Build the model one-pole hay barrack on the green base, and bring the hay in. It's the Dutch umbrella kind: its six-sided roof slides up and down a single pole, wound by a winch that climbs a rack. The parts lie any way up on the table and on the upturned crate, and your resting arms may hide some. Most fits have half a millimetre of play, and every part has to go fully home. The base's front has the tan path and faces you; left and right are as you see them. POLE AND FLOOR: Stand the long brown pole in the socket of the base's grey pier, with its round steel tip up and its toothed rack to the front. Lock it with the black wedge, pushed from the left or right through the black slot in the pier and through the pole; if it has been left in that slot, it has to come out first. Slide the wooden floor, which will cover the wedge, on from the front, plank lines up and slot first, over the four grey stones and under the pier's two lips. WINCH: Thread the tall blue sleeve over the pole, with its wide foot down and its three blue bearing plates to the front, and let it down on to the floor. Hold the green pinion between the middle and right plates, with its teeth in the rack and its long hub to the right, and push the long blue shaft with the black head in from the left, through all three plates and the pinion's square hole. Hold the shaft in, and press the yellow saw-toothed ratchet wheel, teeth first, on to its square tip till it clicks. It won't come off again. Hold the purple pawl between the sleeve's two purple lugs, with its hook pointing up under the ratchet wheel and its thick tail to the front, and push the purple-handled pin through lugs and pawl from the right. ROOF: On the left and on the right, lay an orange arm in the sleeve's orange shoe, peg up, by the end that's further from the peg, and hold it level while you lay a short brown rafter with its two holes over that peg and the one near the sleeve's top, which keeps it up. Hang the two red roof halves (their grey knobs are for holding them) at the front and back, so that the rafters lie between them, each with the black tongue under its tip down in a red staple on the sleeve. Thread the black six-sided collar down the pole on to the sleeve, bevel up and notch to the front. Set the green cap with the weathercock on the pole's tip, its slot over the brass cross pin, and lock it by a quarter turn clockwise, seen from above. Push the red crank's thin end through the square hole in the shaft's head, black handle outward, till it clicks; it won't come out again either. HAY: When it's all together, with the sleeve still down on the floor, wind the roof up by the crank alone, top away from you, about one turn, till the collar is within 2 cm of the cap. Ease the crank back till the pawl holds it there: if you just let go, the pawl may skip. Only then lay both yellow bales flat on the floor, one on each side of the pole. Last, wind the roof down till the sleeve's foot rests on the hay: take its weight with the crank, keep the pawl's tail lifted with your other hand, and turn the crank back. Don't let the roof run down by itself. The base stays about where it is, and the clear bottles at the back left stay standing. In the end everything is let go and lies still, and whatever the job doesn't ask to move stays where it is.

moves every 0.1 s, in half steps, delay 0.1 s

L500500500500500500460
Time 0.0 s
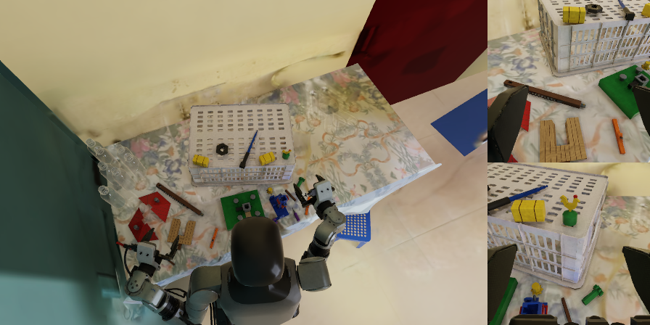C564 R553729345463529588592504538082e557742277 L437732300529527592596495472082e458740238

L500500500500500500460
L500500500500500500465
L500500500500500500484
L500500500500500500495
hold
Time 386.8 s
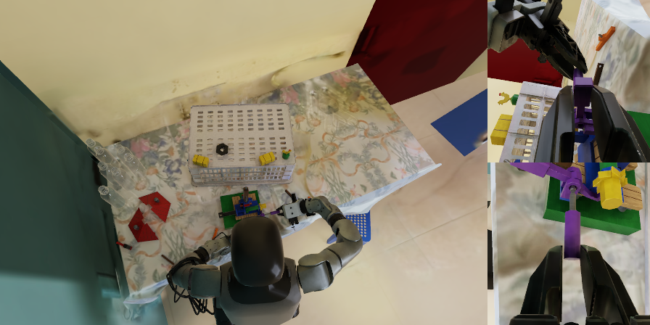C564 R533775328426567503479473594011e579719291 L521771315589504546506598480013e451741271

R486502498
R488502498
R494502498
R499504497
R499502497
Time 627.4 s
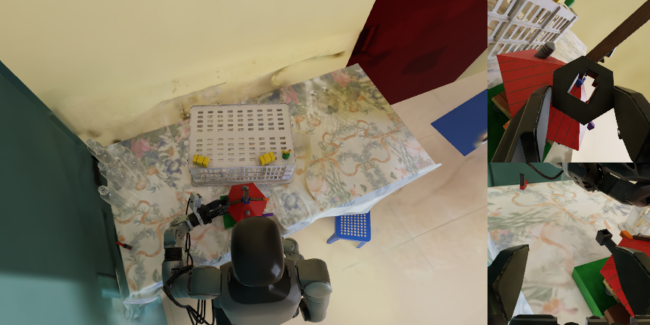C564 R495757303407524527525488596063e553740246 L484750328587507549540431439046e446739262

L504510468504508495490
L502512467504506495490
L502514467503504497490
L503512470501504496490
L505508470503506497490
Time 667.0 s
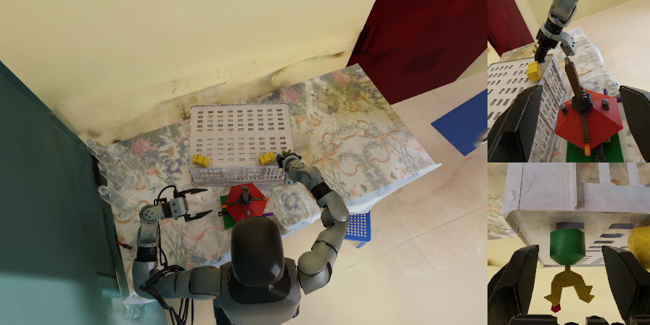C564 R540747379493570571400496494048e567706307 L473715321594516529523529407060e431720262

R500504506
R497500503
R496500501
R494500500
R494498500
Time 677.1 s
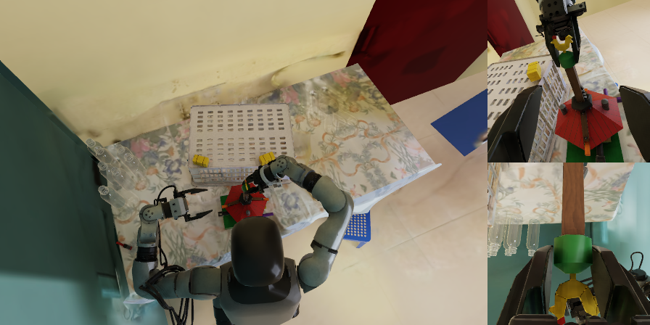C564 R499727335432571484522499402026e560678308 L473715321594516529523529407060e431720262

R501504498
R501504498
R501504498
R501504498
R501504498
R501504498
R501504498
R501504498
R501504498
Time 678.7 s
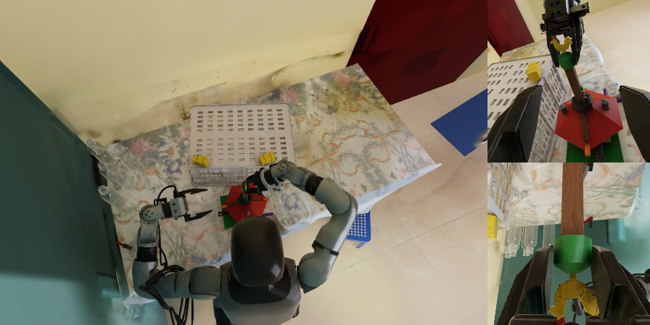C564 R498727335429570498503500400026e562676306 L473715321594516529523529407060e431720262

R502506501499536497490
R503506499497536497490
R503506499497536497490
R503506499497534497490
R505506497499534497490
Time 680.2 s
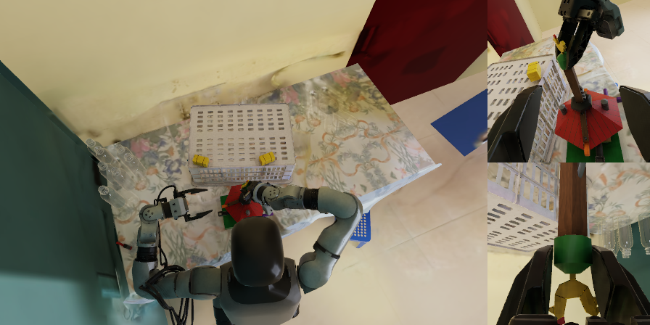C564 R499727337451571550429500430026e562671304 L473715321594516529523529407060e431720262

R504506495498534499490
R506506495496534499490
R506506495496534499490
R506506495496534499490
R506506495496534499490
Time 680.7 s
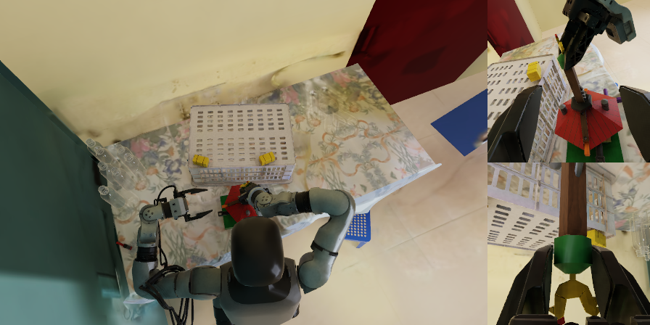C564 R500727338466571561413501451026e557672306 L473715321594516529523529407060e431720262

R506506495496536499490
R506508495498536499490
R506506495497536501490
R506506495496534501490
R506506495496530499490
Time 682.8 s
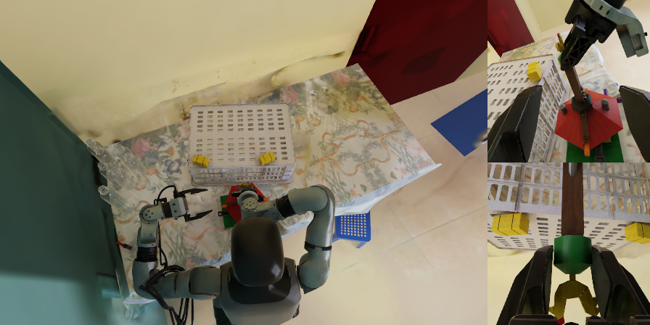C564 R501727337492572569401501487028e546673309 L473715321594516529523529407060e431720262

R501504496498498499515
hold
hold
hold
hold
R500494487
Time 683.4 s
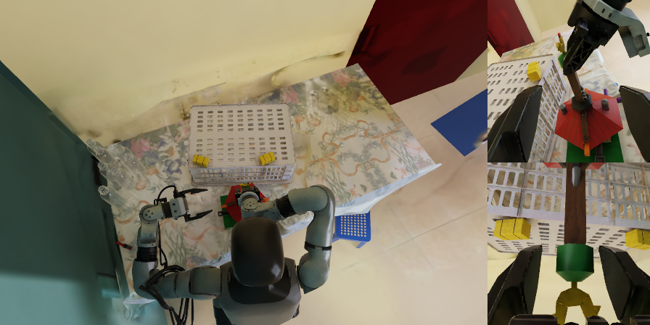C564 R501728337492573568401502487043e546673309 L473715321594516529523529407060e431720262

R503490471
R500490454497498503500
R496492444494498505500
R491504453487498507500e490486493
R488512465482498509500e491490495
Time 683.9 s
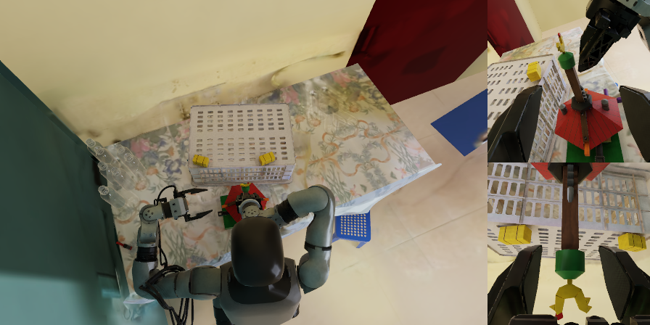C564 R502727328490575565401499486043e546673309 L473715321594516529523529407060e431720262

R487520473480498511500
R487526473478498510500
R482524471476496511500
R480522471475496513500
R480520469472498516500
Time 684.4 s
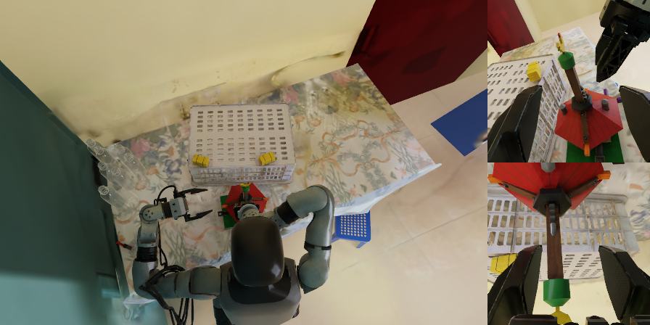C564 R499733322483584551402489486043e546675310 L473715321594516529523529407060e431720262

R478518468471498518500
R477516468471500520500
R475514467468500522500
R477512468468502523500
R476508470467502525500
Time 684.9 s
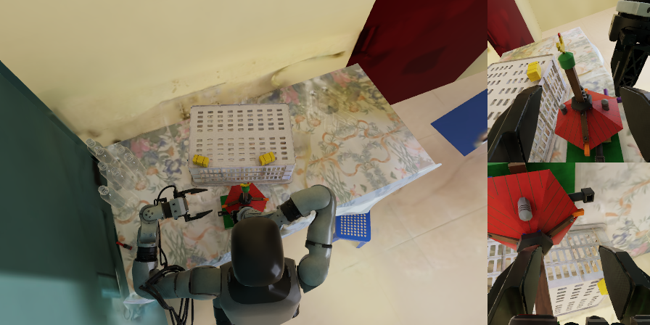C564 R495738315471591530404472493043e550681312 L473715321594516529523529407060e431720262

R477504472467502525500
R479500475467504525500
R482496478468506528500
R483494480468508528500
R488492486470510528500
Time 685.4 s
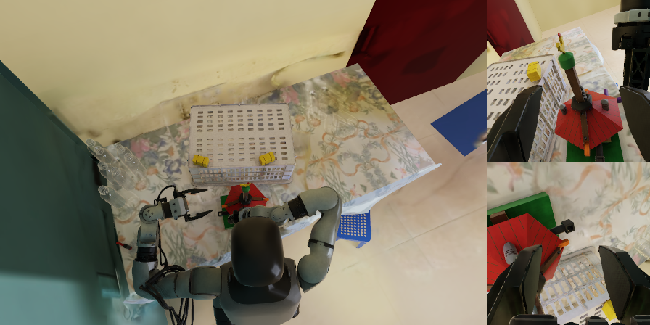C564 R492740310455589510412454509043e557688312 L473715321594516529523529407060e431720262

R487492488468510530500
R494490494470514530500
R495490496470516530500
R501490503472518529500
R505490506472520529500
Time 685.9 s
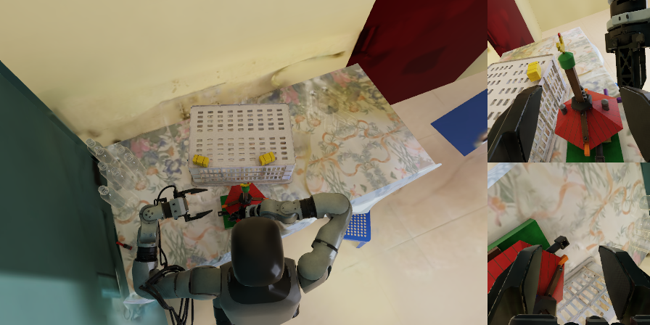C564 R492740310438578497425442533043e567694308 L473715321594516529523529407060e431720262

R512492510474522530500
R515494511474524530500
R523496513475526528500
R527498515477526526500
R516494509486516519500
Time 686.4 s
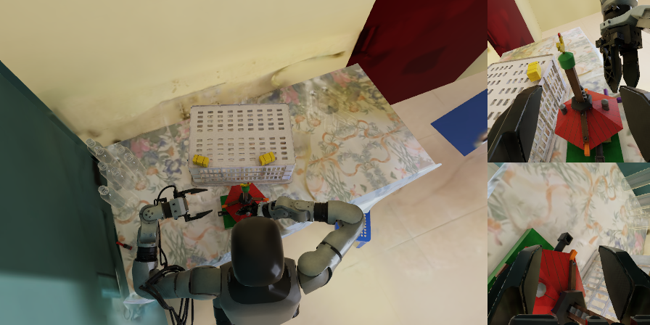C564 R498742314424565499447439560043e576698302 L473715321594516529523529407060e431720262

R513494506489512515500
R515496505490512514500
R521500507490516512500
R513498504491512510500
R506496502493506508500
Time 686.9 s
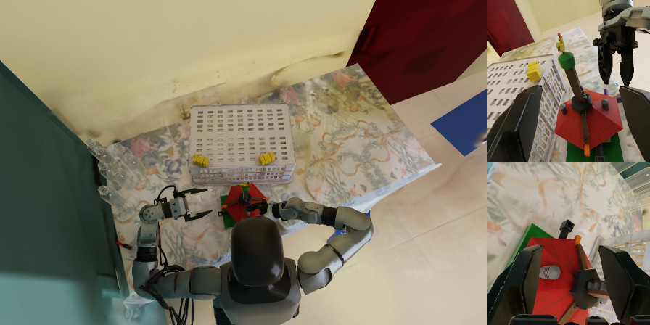C564 R503743316420560504459441569043e580699297 L473715321594516529523529407060e431720262

R504496499496504507500
R508498500496506507500
R511500499494508506500
R511500499494508506500
R509500499494506506500
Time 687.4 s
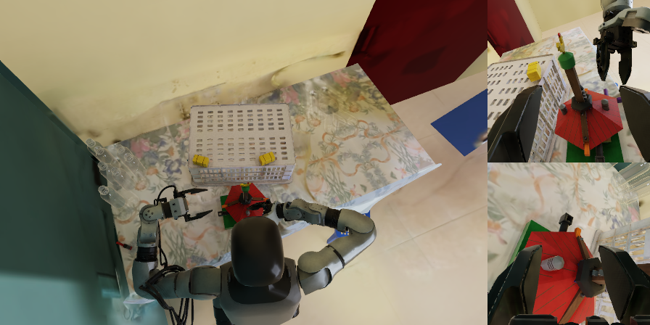C564 R506744318418557507465442573043e582699295 L473715321594516529523529407060e431720262

R503498497496502505500
R499496496
R497496495
R497496495
R497496495
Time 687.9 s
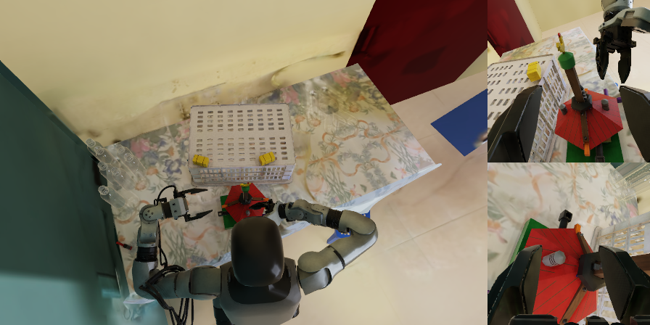C564 R507744318418556508467442574043e582699294 L473715321594516529523529407060e431720262

R498496493
R498496493
R496496492
R496496492
R496496492
R496496492
R496496492
R496496492
R496496492 L497504503499500502500e499500502
R496496492 L493518510496494507500e499498502
R497498495 L486542519491488516500e498494499
L477568526486482525500e497492497
L465592531481476534500e497490497
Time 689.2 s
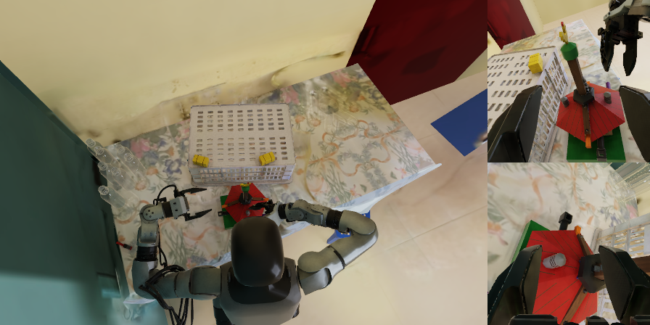C564 R506744317417556507467442574043e582699294 L471720323591524533526527407060e431719262

L453612531479472542500e497490497
L438628525478470552500e495486494
L422640516477472560500e495486494
L406646500477474568500e495484494
L390646485477478575500e495484494
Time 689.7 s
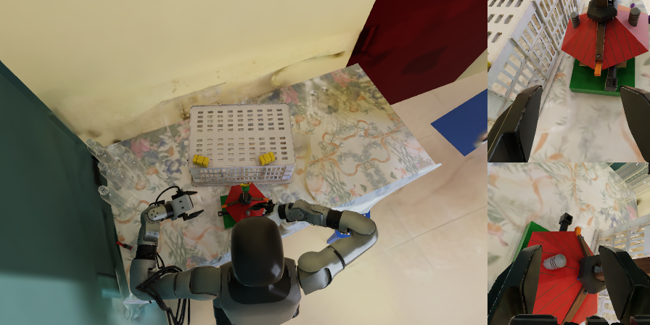C564 R506744317417556507467442574043e583699294 L457747328566562543536525410060e430716261

L376640468477484581500e495482494
L366628454478492583500e495482494
L358612439478500585500e495480494
L357594428478508583500e497480495
L359574423479516581500e497482495
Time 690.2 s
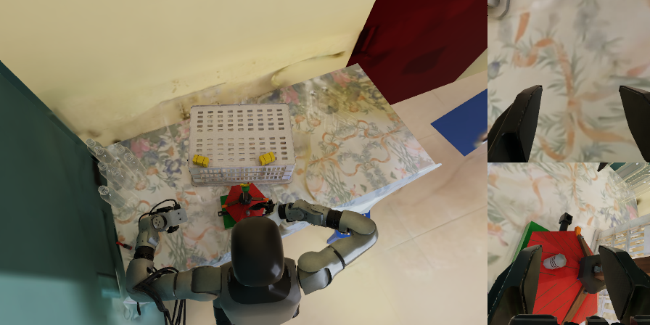C564 R506744317417556507467442575043e583699294 L429773318514593533524529407060e429712260

L365556421478524579500e497482497
L371538422476530572500e499482497
L383524424475534566500e498484499
L397514428474536557500e499484497
L413506435474536549500e499486497
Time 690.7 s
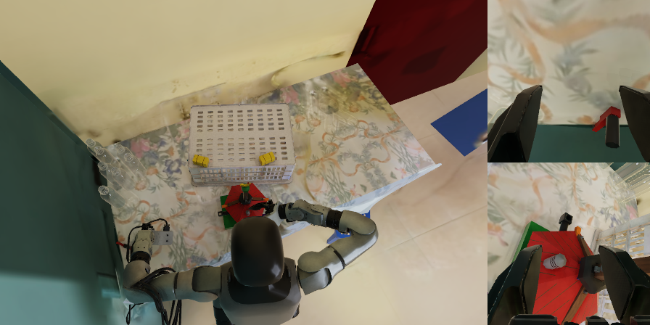C564 R506744317417556507467442575043e583699294 L404781303471593521489518402060e428708259

L427500444477532541500e499488497
L440498450477528533500e499490497
L454496461482522526500e500492500
L467498471486514517500e500494500
L481500480491508510500e500496500
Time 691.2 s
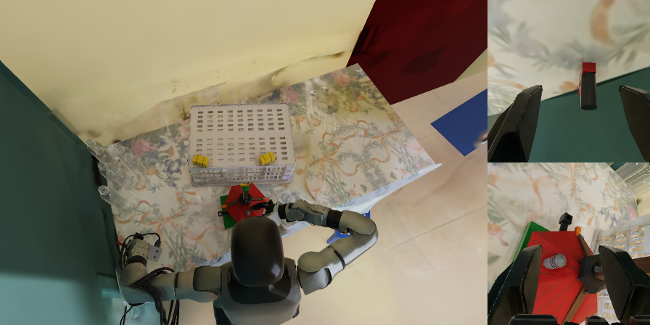C564 R506744317417556507467442575043e583699294 L394781295455588517468502405060e428706259

L486500485494502506500
L488498490
L490496493
L490498493
L490498491
L490498491
L490498491
L491500489
L490500491
L490498491
L491500489
L493500489
L493500489
L493500489
L493500489
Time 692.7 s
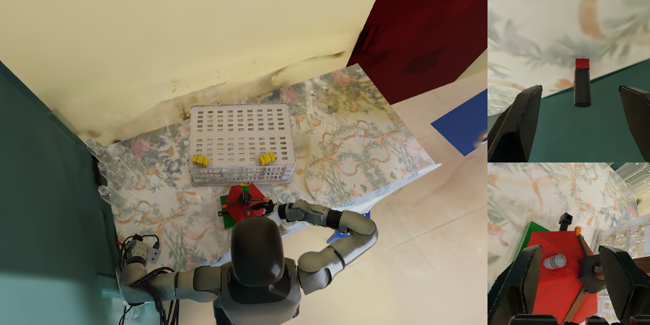C564 R506744317417556507467442575043e583699294 L393781294454587517467501406060e428706259

L493500489
L494500492
L494500492
L494500492
L494500494
L495498496
L495498496
hold
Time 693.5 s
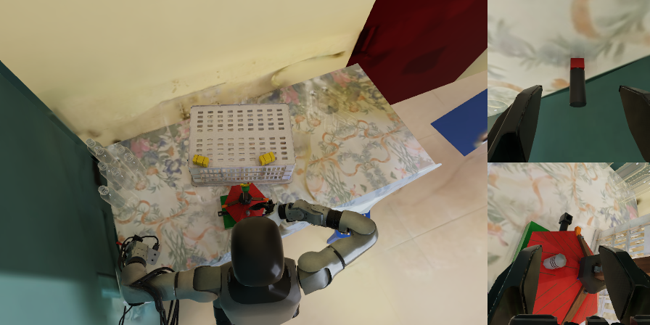C564 R506744317417556507467442575043e583699294 L392781293453587516467499406060e428706259

hold
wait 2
L493508502
L488514505
L486518506
L487518502
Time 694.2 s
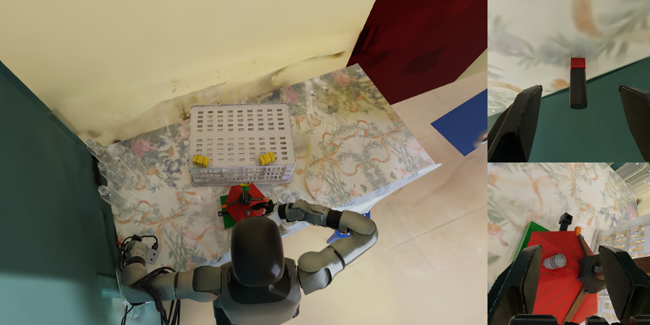C564 R506744317417556507467442575043e583699294 L390783294453587516467500405060e429708259

L489516503
L491512501
L493510502500500500500
L492510504
L494512506
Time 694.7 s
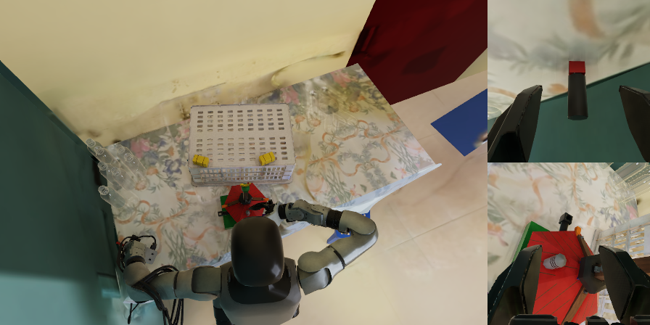C564 R506744317417556507467442575043e583699294 L388786295453587516468499405060e429712261

L494510505
L495510503
L495510503
L495510503500500500500
L495510503
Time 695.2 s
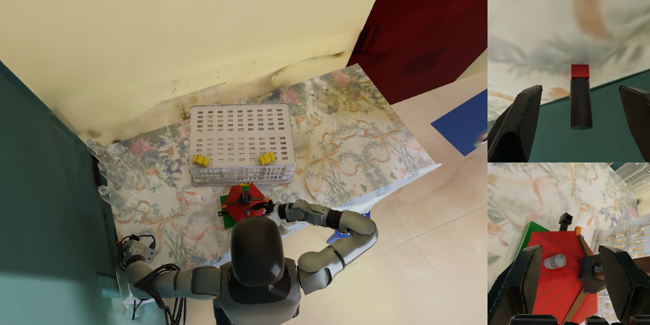C564 R506744317417556507467442575043e583699294 L387788295453587516468499405060e430715262

L494510505
L496510505
L495508503
L495508503
L496510505500500500500
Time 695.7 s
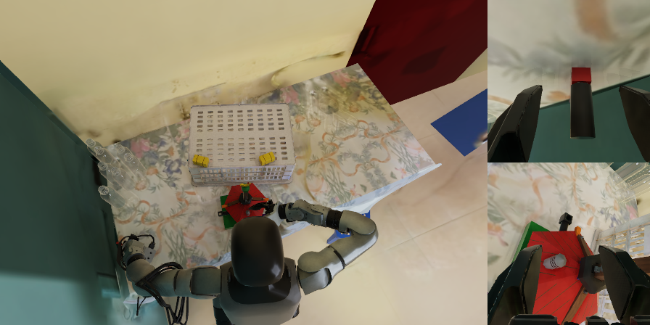C564 R506744317417556507467442575043e583699294 L385789296453587516468500405060e431718264

L496510505
L497506501
hold
L503502503
hold
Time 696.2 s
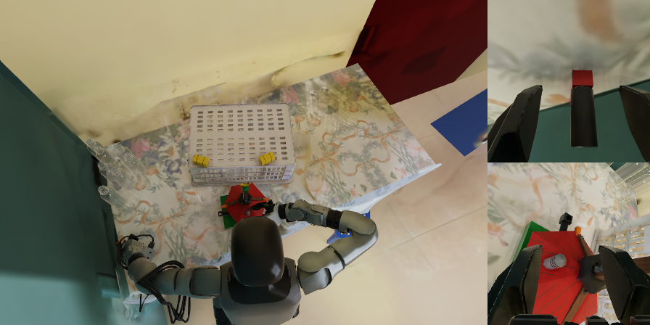C564 R506744317417556507467442575043e583699294 L385790296452587516468499405060e431719265

hold
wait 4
L502502501500500500460
L500500500500500500460
L499500502502500501460
L500500500502500501474
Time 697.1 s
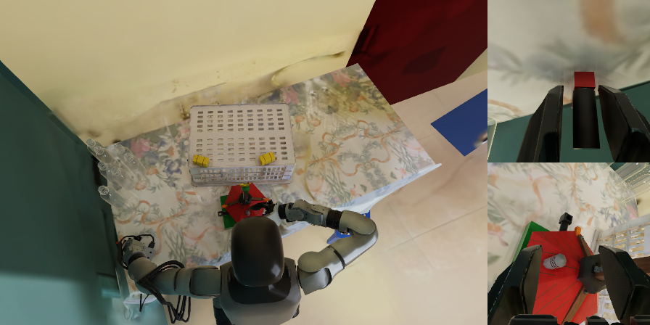C564 R506744317417556507467442575043e583699294 L385791297452587516468500405015e431719265

L500500500500500500487
L502500501500500500487
L502500501500500500487
hold
hold
hold
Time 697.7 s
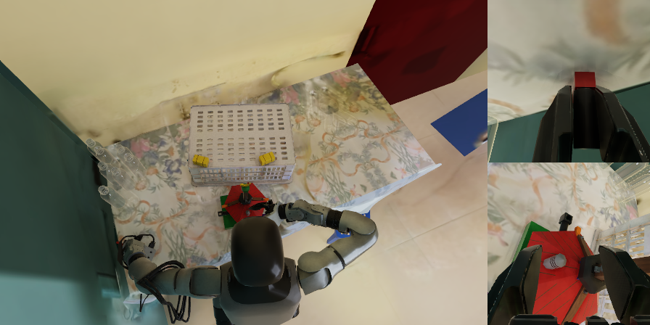C564 R506744317417556507467442575043e583699294 L385791297452586516467500405015e431719265

hold
L490488497e498494499
L474460496e492476500
L454422494498498499490e485454500
L445390494e485438502
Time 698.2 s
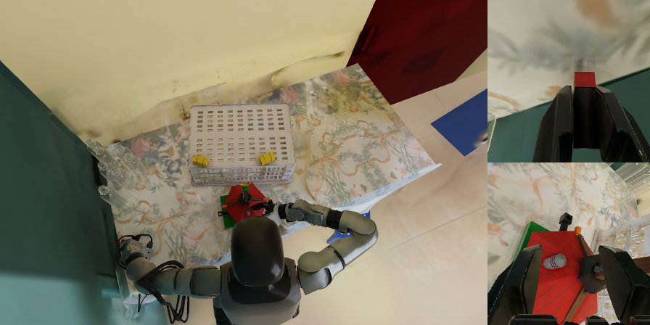C564 R506744317417556507467442575043e583699294 L380784296451586515467497406015e430715265

L456380499e487432500
L472392502e492440498
L486424504506500495490e496458499
L497464503505500497490e499480497
L499488502
